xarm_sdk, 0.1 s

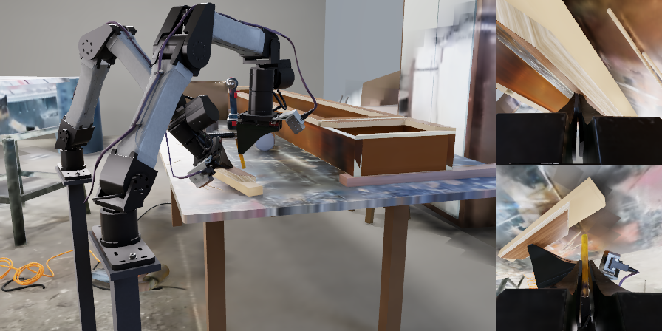R 351 -98 113, -2 7 -100, -65 -76 -4, 7. L 360 16 47, 68 -5 -73, -58 58 -57, 0. Camera -151 -1103 331, 44 87 -23, 89 -46 -1
right.set_servo_cartesian([351.0, -97.5, 112.7, -177.6, 3.2, -40.2])
right.set_gripper_position(72)
left.set_servo_cartesian([359.6, 15.6, 46.6, -142.0, 21.5, -119.2])
left.set_gripper_position(0)

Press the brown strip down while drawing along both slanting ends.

right.set_servo_cartesian([352.6, -90.6, 95.7, -179.3, 3.9, -39.4])
right.set_gripper_position(0)
left.set_servo_cartesian([352.4, 18.4, 32.8, -145.2, 20.9, -121.3])
